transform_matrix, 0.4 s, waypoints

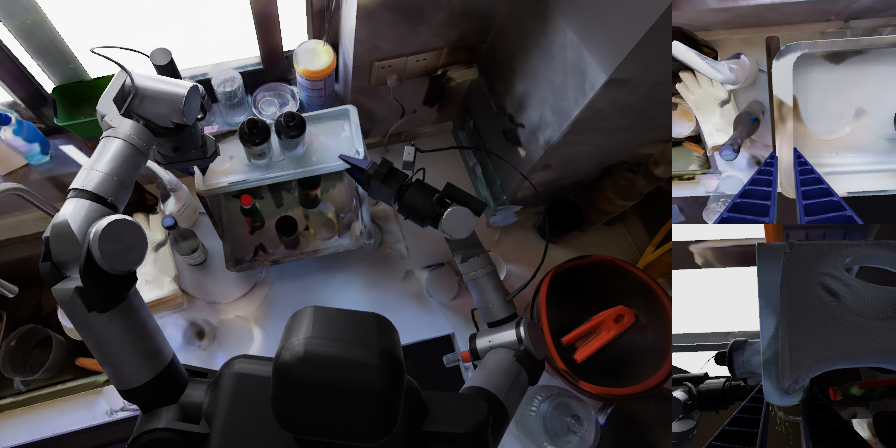R 541 6 318, 51 86 0, -1 0 -100, 27. L 469 312 332, 9 4 -100, 30 -95 -1, 16. Camera 29 -17 1215, 37 2 -93, 10 -99 2
right matrix: 0.857 -0.007 0.515 0.541 -0.515 -0.001 0.857 0.006 -0.005 -1.000 -0.005 0.318; gripper: 0.027
left matrix: 0.950 0.300 0.092 0.469 0.298 -0.954 0.036 0.312 0.098 -0.007 -0.995 0.332; gripper: 0.016

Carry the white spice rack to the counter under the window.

right matrix: 0.874 -0.010 0.486 0.577 -0.486 -0.001 0.874 0.031 -0.008 -1.000 -0.006 0.310; gripper: 0.000
left matrix: 0.935 0.341 0.096 0.494 0.340 -0.940 0.028 0.334 0.099 0.006 -0.995 0.323; gripper: 0.000
